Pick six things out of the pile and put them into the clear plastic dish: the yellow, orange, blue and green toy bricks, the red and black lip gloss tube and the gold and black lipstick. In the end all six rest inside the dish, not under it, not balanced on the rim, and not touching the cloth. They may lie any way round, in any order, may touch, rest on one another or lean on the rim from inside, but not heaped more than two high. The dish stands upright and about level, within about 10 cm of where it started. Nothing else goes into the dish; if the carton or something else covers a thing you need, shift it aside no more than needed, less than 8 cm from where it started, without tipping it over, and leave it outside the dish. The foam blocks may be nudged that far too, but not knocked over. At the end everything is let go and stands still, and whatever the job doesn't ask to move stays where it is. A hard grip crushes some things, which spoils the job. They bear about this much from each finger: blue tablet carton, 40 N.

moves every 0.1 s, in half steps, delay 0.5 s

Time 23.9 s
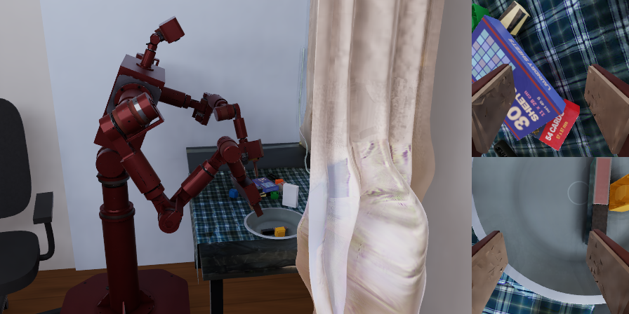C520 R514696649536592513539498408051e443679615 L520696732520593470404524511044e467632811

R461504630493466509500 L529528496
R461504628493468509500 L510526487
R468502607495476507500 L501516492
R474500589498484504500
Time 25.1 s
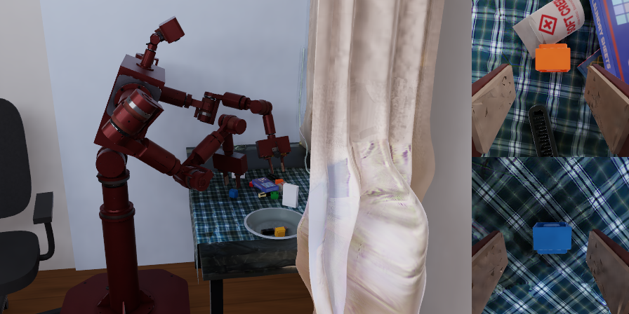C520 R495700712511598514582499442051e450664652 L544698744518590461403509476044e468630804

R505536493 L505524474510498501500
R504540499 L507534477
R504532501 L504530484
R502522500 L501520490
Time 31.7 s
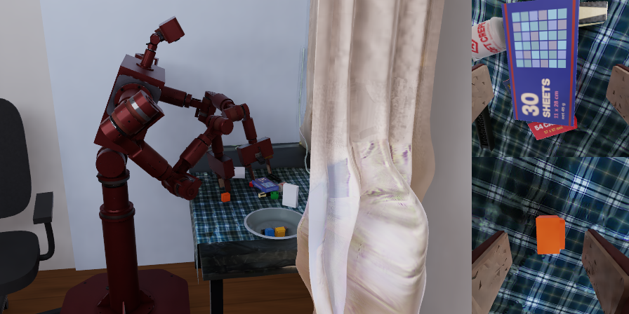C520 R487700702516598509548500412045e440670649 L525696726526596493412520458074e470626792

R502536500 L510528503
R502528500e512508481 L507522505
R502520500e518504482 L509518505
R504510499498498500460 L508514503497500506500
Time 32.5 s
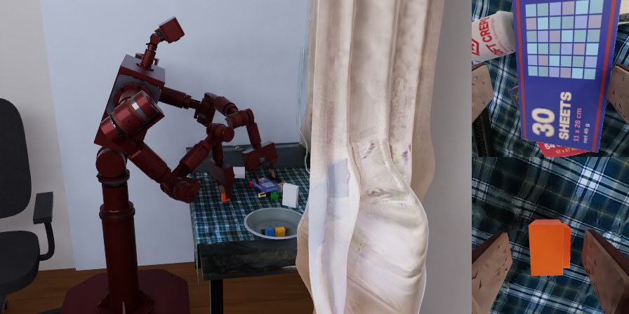C520 R488708702516598509548500412045e440672646 L530702727526596493412521457074e469628789

Re513500492 L500512498494500513500
Re513500492 L500508498495500505500e500488484
L501506496e502492498
L498506498500498500485
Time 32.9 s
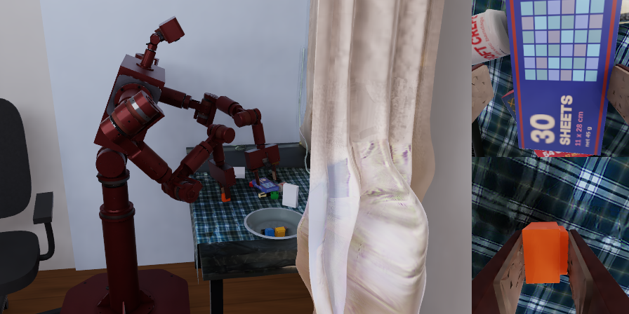C520 R488708702516598509548500413023e441672645 L530703727514598486411507456074e469627785

L495506495500498500485
L494508499502500500495e499500494
L496506503
hold
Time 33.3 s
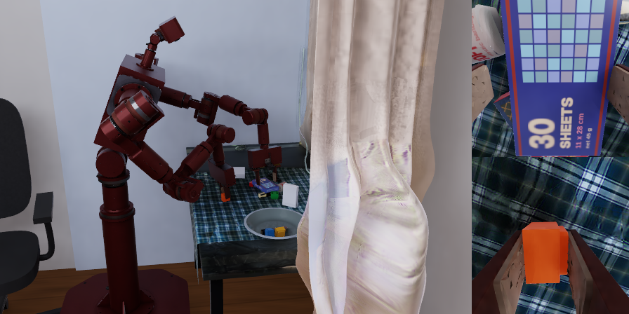C520 R488708702516598509549500413023e442672644 L530704727509598483410500456074e469625782

hold
L500502500500500500507
R500484500 L497492506
R498468498 L494480513
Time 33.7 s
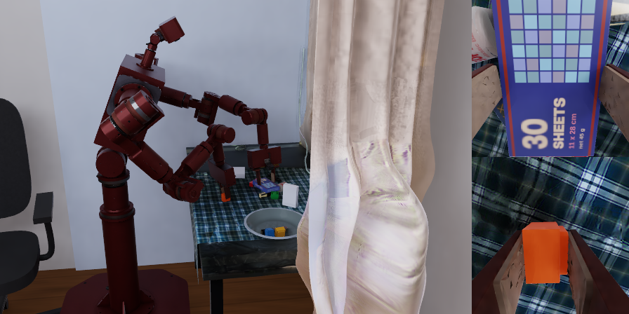C520 R488708702516598509549500413023e442672644 L530704727509598483411500455063e469625783

R499442496 L485486534
R497422492 L477498550
R513434465500502500490 L482504546
R530454441500504500490 L486508532
R548476411500510500490 L493514519
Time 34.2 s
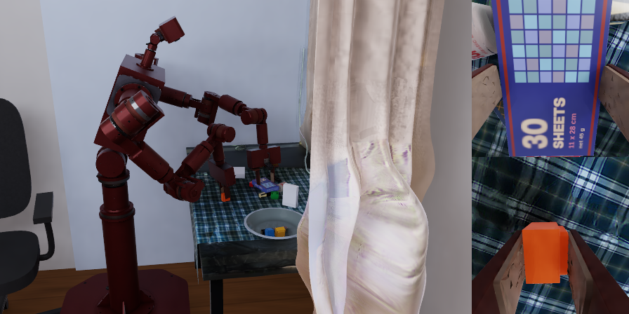C520 R488707701516598508549499413023e443672644 L529704727508598483411500455063e469625786

R558494393500512498490 L497516506
R562500383500514500490 L500510502502500500514
R559500385500516500490 L500504500500500500514
R561498385500516500490
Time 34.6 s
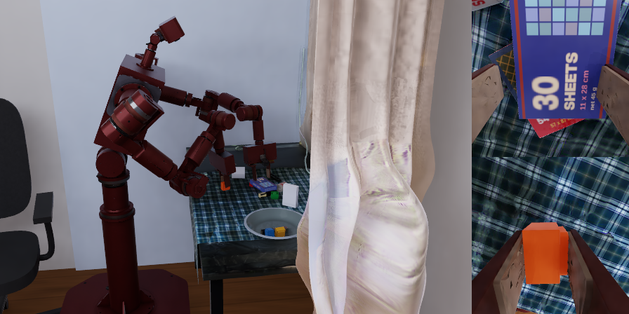C520 R489693697516598508548500412023e449669644 L525703736509598483411500455061e470626798

R561498385500516500490
R559502391500516500490e513500447
R554506396500514500490e508500455
R541530421500508500490
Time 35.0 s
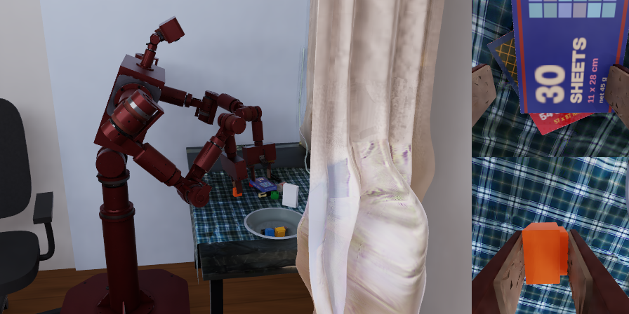C520 R503691671517598507538500407023e456670630 L526704738510598484411501455073e469628800

R530554441
R514558468
R506554489
R500538498
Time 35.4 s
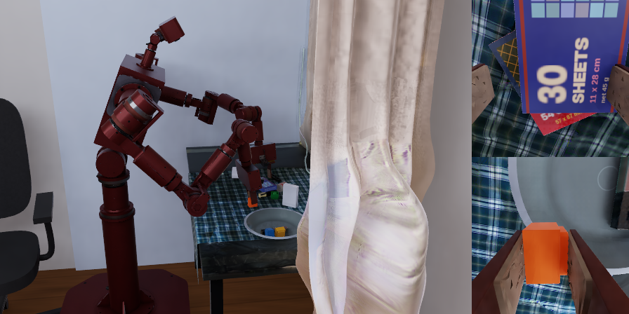C520 R514691649518598505529500404023e460671618 L526704738510598484411501455073e469628800

R498526498e483508510
R500514500500500500515e488504515 Le504490501
R500504502500502500515 Le504490501
R500500500500500500506
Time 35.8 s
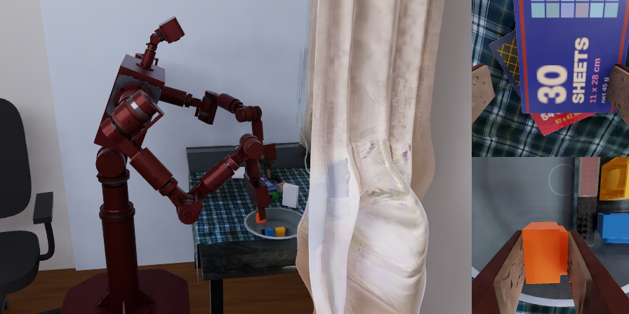C520 R520702639518598505526500403023e456674611 L526704738510598484411501455073e469627800

hold
hold
hold
L498490498
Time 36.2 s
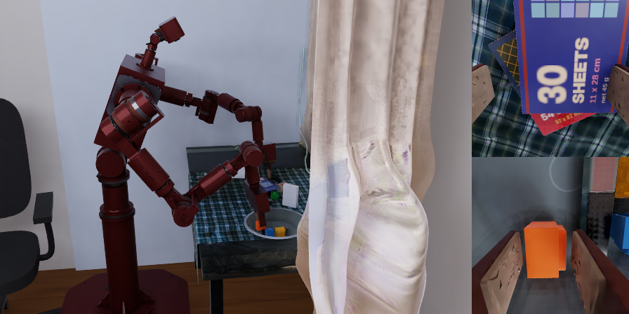C520 R520706639518598504526500404039e453675612 L526704738510598484411501455073e470627800

L498476498
L496472487505500491500
L493474475511500479500
L495482475511500479500
L497492479511500481500
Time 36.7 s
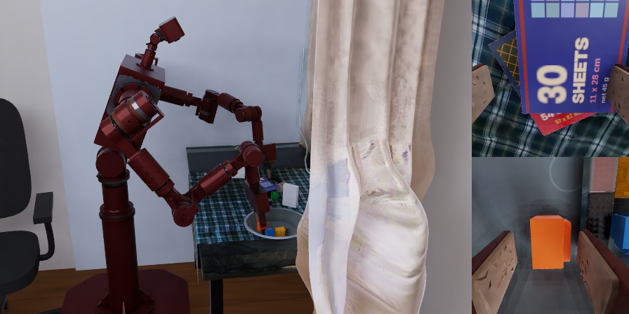C520 R520706639518598504526500404038e453675612 L525704738509598484411501455073e470626800

L496506485507500491500
L497516494
L498510498
hold
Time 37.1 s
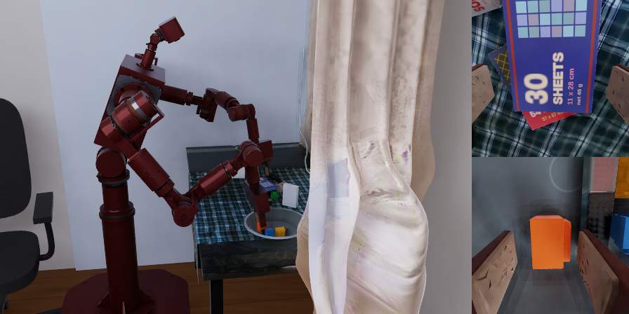C520 R520706639518598504526500404038e453675612 L523700734517598488412510454074e470625800

hold
hold
L503510494498500498500
L507520491
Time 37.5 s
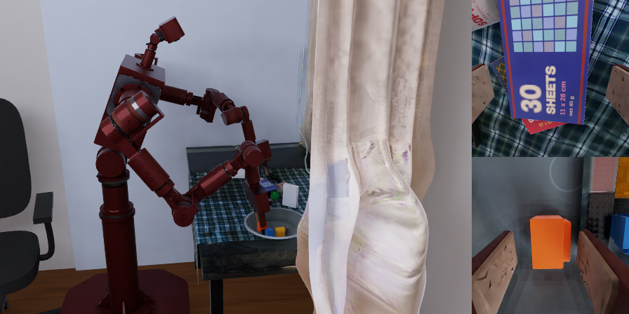C520 R520706639518598504526500404038e453675612 L523700731523597493413517454074e470625798

L506524497
L508522501
L511512506
L513504508
L509504505495498505500
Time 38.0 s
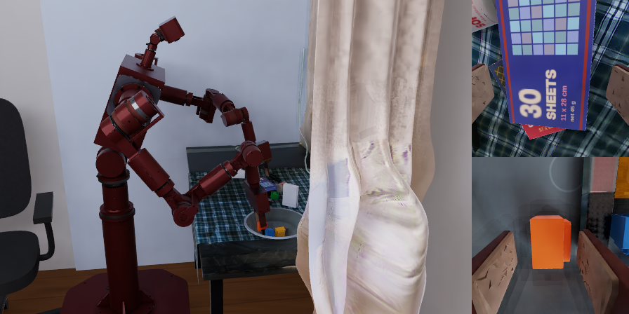C520 R520706639518598504526500404038e453675612 L523702731524597492413518454074e470625797

L502506500493498511500
L500506500492500515500
L500506498491500519500
L500506498492498515500
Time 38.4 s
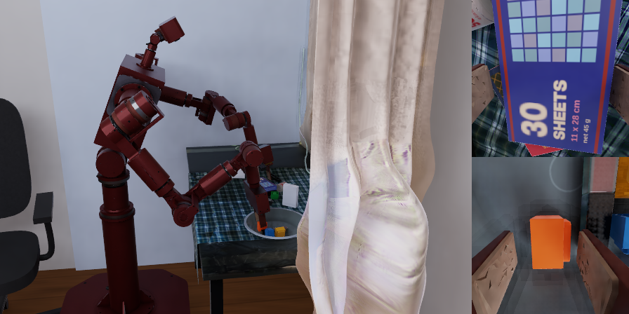C520 R520706639518598504526500404038e453675612 L526705732525597492413518454074e470627796

L500506500495498509500
hold
hold
L496500498500500500485
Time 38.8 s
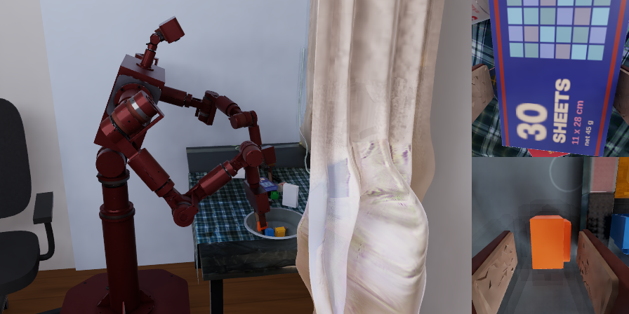C520 R520706639518598504526500404038e453675612 L527707732516598487412508454074e470627795

L492500497500500500485
L496500499500500500493
L500500500500500502493
L500500500500500502493
